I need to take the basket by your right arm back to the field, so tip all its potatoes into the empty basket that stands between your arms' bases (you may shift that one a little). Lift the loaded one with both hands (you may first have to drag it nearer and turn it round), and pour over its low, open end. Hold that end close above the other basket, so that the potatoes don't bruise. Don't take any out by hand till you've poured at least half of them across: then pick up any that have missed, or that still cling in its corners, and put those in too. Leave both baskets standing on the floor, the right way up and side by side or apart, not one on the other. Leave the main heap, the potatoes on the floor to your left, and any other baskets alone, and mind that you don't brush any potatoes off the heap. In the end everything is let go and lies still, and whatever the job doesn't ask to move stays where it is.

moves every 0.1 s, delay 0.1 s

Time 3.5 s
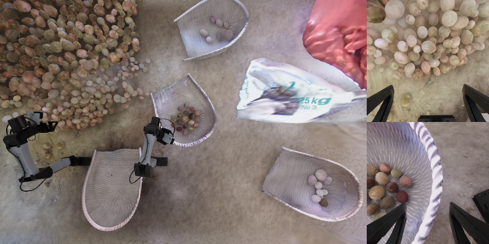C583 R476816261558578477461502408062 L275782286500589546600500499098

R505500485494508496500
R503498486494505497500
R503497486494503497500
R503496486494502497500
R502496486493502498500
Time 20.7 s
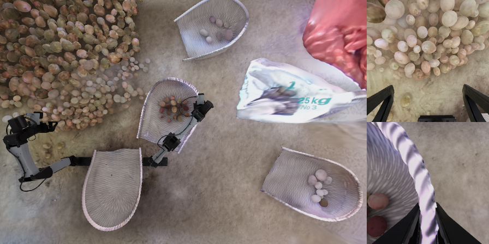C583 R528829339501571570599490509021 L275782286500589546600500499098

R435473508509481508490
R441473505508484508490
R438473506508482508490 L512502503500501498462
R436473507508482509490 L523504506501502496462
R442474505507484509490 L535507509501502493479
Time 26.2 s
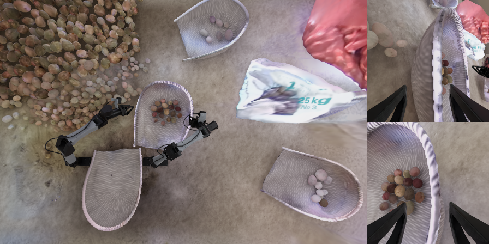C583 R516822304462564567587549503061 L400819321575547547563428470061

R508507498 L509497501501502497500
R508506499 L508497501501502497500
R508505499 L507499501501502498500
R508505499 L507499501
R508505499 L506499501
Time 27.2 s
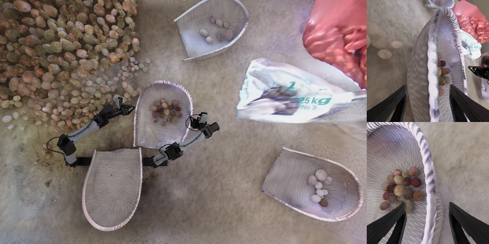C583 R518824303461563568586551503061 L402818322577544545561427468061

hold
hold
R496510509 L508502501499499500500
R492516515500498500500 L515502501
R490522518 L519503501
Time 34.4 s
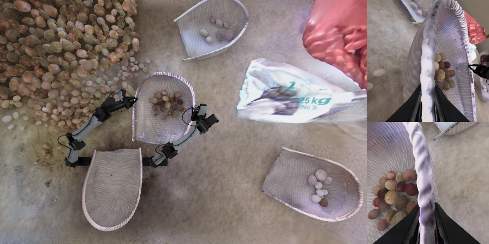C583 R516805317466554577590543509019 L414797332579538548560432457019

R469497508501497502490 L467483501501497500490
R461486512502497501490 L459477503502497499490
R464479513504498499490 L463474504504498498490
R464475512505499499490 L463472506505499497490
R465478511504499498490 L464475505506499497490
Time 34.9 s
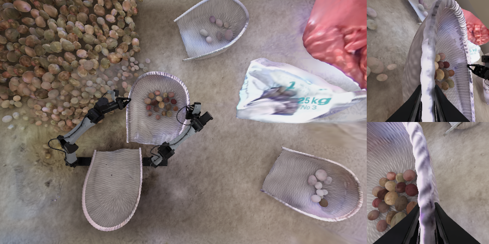C583 R504805320461553575587547513019 L402793330575542551564434460019

R463482512503499498490 L461479505505499498490
R474488510503499498490 L473486505504500497490
R474489510 L472487506504500497490
R472489509501499498490 L469488505503500497490
R465489509 L462487504502500498490
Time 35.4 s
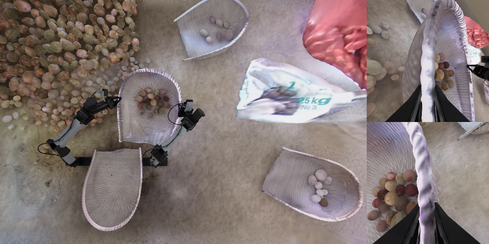C583 R490799323458549576586547517019 L388785330573541555565436460019

R474489508 L471488505502501497490
R472489506501500497490 L469488504503501498490
R471490505501500497490 L467489502503501498490
R465492505501500497490 L461492501502500498490
R474493506500500496490 L470494504
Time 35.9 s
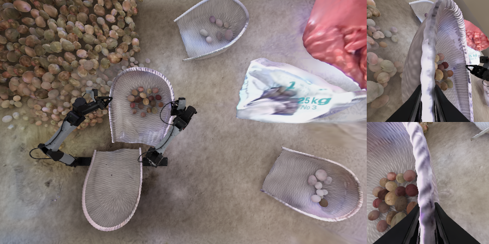C583 R475795326454548575585549521019 L373780328572540557566435462019

R474492505501501496490 L469494502503500498490
R474492503501501496490 L468494501503501498490
R468492501501501495490 L461496498503500499490
R477492502501501495490 L471497501
R477492500502501495490 L470498499503501499490
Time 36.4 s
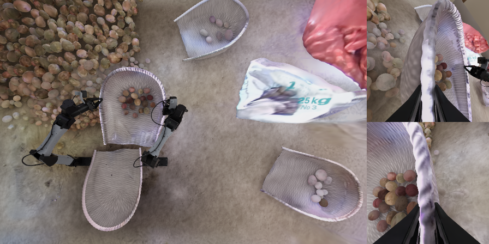C583 R461792325451548573583550523019 L359775324570539559567434465019

R477494497502501494490 L469501496503501499490
R471496494502501494490 L462505493
R479496497502502494490 L471505498
R481495495503502493490 L473504495503501500490
R482494492503502492490 L472506492503500500490
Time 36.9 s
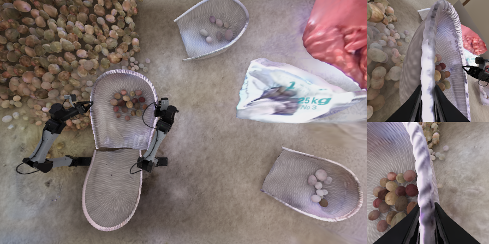C583 R450790322449549571583551524019 L348773319570538560566433466019

R477496488503501492490 L467510487
R485496494503502492490 L475509494
R487497492504502492490 L476510493503500500490
R487498490504502491490 L476513490503500500490
R483501484504502491490 L471517484
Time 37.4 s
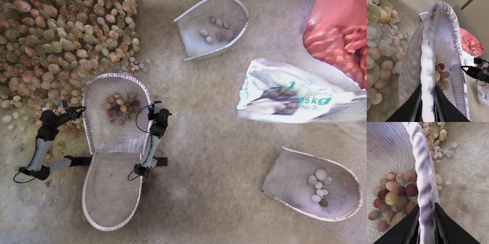C583 R439787314447549570582550527019 L337771308570536562565432466019

R490500491504503492490 L478513493
R491498490505503492490 L479511492504500501490
R491498490506502491490 L479513490504500501490
R487500485507502491490 L474517483504499501490
R493500492506503491490 L480514492504500502490
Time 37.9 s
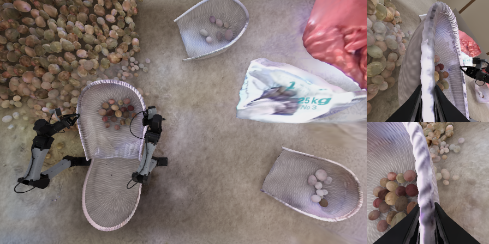C583 R431786306447549569582549529019 L329772297569533564564431466019

R494499491508503492490 L481511491505500503490
R493499491509503492490 L480512491506500503490
R491502488509502492490 L478515486505499503490
R495501494508503492490 L482514492504499504490
R498499498509503492490 L484512496505500504490
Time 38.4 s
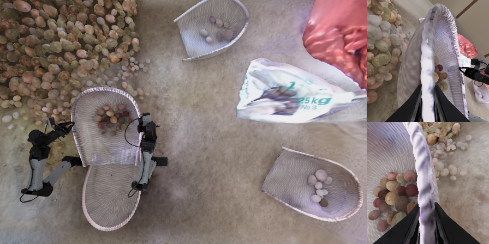C583 R422786294445546569581548533019 L320771283568527568563431465019

R501499502509503492490 L486513501504500505490
R502501503509503491490 L487517502504501506490
R503500505510503491490 L488516504503501506490
R504498507510504491490 L490515507503501507490
R506498509510504491490 L491515509503501507490
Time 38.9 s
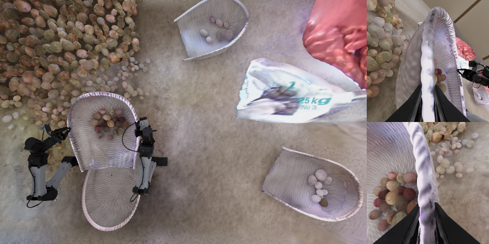C583 R419786289443545569580548535020 L317771277568524570562430464019

R507497511510504491490 L491515511503501507490
R507497512511504490490 L492516512503501507490
R507497512510504490490 L491516512503501508490
R507497512511504490490 L491516513503501508490
R508497514510505490490 L492516515503501508490
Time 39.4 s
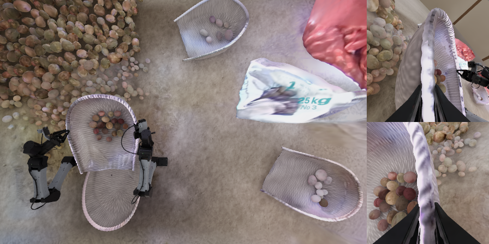C583 R417786286443543569580548536020 L315770273567522571562431463019

R510498516510505490490 L494516518502502508490
R511498518510505490490 L495516520502502508490
R511498519509505490490 L495516521502502508490
R511497519510505490490 L495516522502502508490
R511497519510505490490 L495515522502502508490
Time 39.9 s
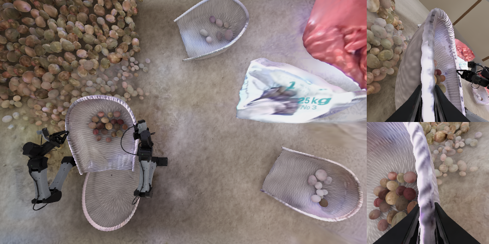C583 R416786285442543569580548537020 L315771271567522571562431463019

R511497519510505490490 L496515522502502508490
R511497519510505490490 L496515521502502508490
R511496515513505490490 L496516517505502508490
R511494511516506490490 L496518513508502508490
R511491507519506489490 L496517509511502507490
R512486506521506489490 L497513507513502507490
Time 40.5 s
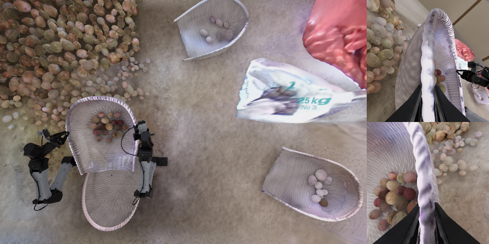C583 R416787283443542570580547537020 L315772270567520572562431462019

R511480507522506490490 L497508508514502507490
R511478508523506490490 L498505509514502507490
R511477508523507490490 L499503509514502508490
R512476509522507490490 L499502509513502508490
R511474508523506490490 L500501508513502508490
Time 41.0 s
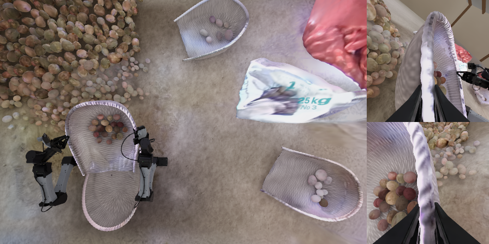C583 R416786277444535575581543541020 L315772263566509574562437453019

R511472509523506490490 L501501506512502508490
R510471508523506490490 L502499505512502508490
R510469507523506490490 L502498506512501508490
R510468506524507491490 L502497506512501508490
R510468505524507491490 L503497507511502508490
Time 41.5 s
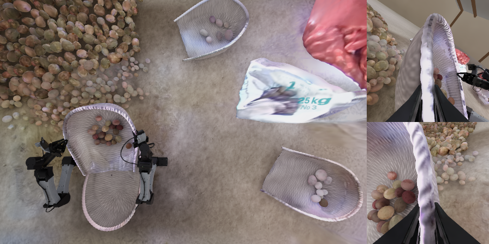C583 R417782273444527578581539544020 L315769258566501575562442446018

R509467503523507491490 L503498507511502509490
R510465502523507490490 L504499507510502508490
R510462499523508490490 L505499507509503508490
R510462497523508490490 L505500508509503508490
R511460494523509490490 L507502509507504507490
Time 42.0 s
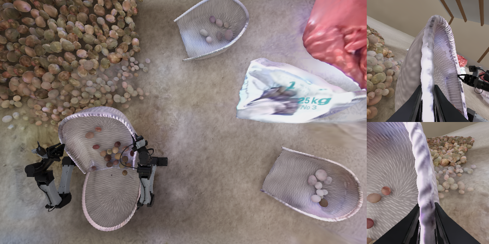C583 R417775266446515583582532548020 L315761251565487574563456436018

R512456491525510489490 L508504510505505506490
R514454488525512489490 L509506511504506505490
R515455485525512489490 L510509513503507505490
R517456482525513489490 L511511514502508505490
R517458479525514489490 L512513515502509505490
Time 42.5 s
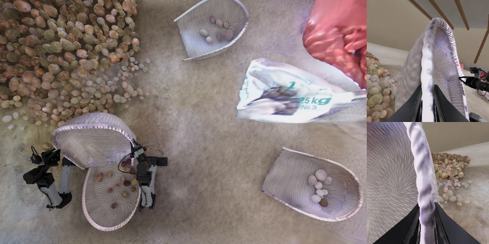C583 R418764257449500586584523549020 L315752244567470568562471427018

R516466487521513489490 L511519521498508506490
R516465486521513488490 L512519522498508506490
R517462484522514488490 L512518522498509506490
R515467488519513488490 L511521525496508507490
R513465484521514488490 L511520523497508506490
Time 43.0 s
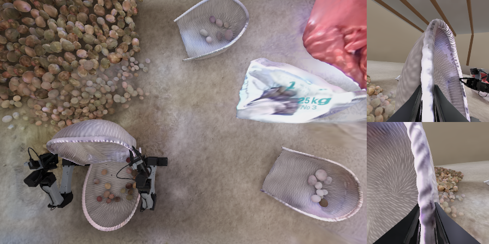C583 R420754247455486588588513546020 L317745239570457558557483419018

R510462482521514487490 L511519523498508506490
R509465484520513487490 L510521526496507506490
R506462480521513486490 L510519523498507505490
R505462481521512486490 L509518523500506506490
R504463480520511486490 L510520524499506506490
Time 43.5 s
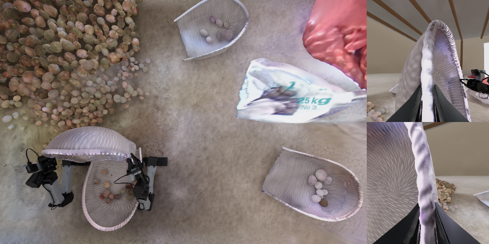C583 R421746236462474589591503540020 L317741234570446547551492415018

R504470488517509487490 L510522527496505508490
R504473491516509487490 L511523529494504509490
R504476493514509488490 L511525532493504509490
R503477494514510488490 L511526534492504510490
R503478495513509488490 L512526534492504510490
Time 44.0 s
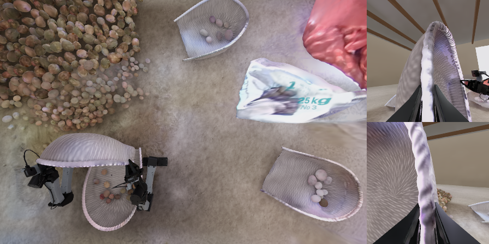C583 R420739229464465587593495537020 L316737230569438537548501413018

R503480497512509488490 L512526536491503511490
R504482499511509489490 L512527538490503511490
R504482499511509489490 L513528539489503511490
R504483500511509489490 L513528540489503511490
R504483500511509489490 L513527541489503512490
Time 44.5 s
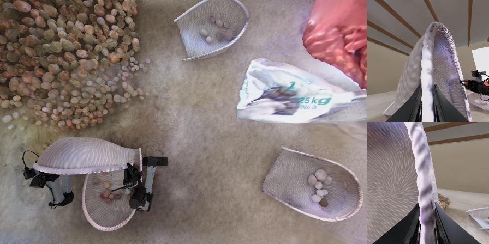C583 R420735225464461585593491535020 L316736227568434532547506412018

R504486503509509489490 L513528543487502512490
R504488505508509490490 L514529545486502512490
R504490507507509490490 L514531546485502513490
R505491509507509490490 L514532548484501513490
R505491509506509490490 L514532548484501513490
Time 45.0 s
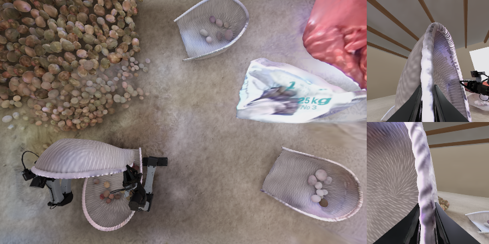C583 R420733222464458584593490534020 L316735225567432529546509412018

R505491509506509490490 L514532548484501513490
R505492509506509490490 L514532548484501513490
R505492509506509490490 L514532548483501513490
R505494520505507491490 L514530552482499514490
R506495531503505492490 L514529556480498515490
R508498545501502494490 L513527561477495516490
R509498555499501495490 L513525564475494517490
R510496556500501494490 L512525563475494517490
R508496560499501494490 L510527568474493516490
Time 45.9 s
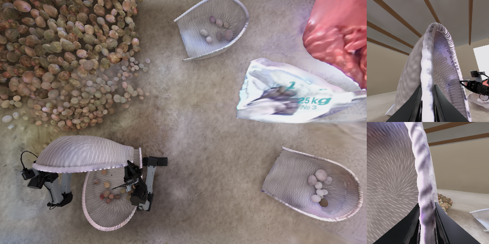C583 R420735230462461584592494539020 L316734228568435534550507414018

R508496548501504493490 L510531565476496514490
R508497551501505494490 L509531568475496514490
R508497550501505494490 L509531567476496514490
R507497557500505494490 L508530571475495514490
R508495547502506493490 L508533567476497513490
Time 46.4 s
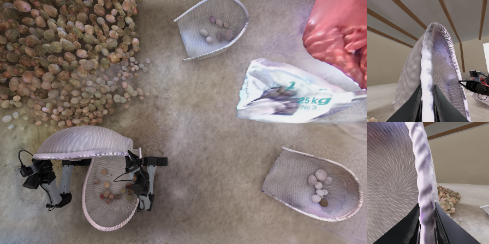C583 R419738243455468583588501548020 L316732234568442545555500417018

R508497551502507493490 L508535570476497513490
R509496539505508492490 L508536562479498512490
R508495546504509493490 L508534566478498513490
R509495541505509492490 L508535563479499512490
R509497550503510492490 L508536572477499512490
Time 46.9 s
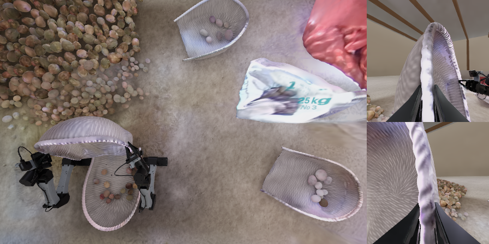C583 R418739255451475583585507552020 L316731242567447553558493419018

R509497542504510491490 L508538566478500512490
R510498548503510491490 L509539571477500512490
R510495537506510491490 L509539560480501511490
R510494543505510491490 L508538565479501511490
R510492538507510490490 L508538559480501511490
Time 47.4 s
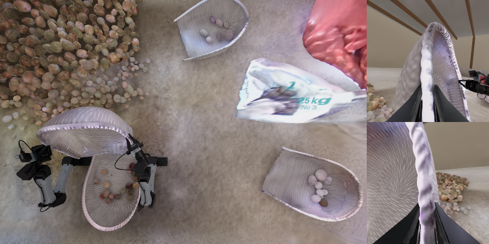C583 R418743266450483585584514553020 L315732252567454559560485421018

R514493545505510490490 L512539566479501511490
R517495551503510489490 L515542572477502510490
R516492541506510489490 L514541563480502510490
R517494545505510489490 L515543565479502510490
R516492534508510489490 L513541553481502510490
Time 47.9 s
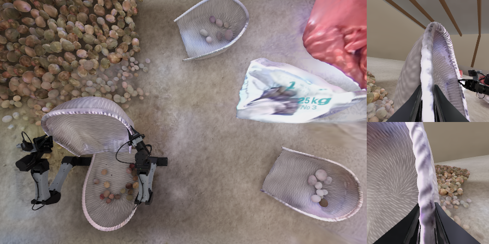C583 R419746278449493586583520551020 L317733265567462564560476423018

R522492538507510489490 L520541557481502510490
R528496543505510489490 L525544562479503510490
R525494537507510488490 L523544555481502510490
R527498541505509488490 L524548558480502511490
R522496533508509488490 L520548549481501511490
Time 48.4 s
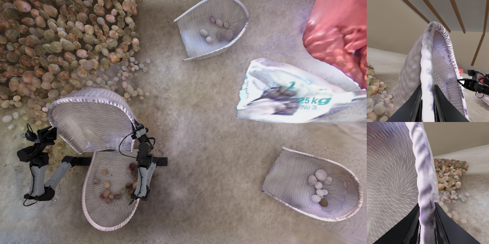C583 R423750288449501586583526549020 L321735277568469567559469425018

R530497535507510488490 L527547550482503511490
R536500536506510488490 L533549553481503511490
R532498533507510488490 L529549548483503511490
R534503536506510487490 L532553551481503511490
R529500530507510487490 L525552542483502511490
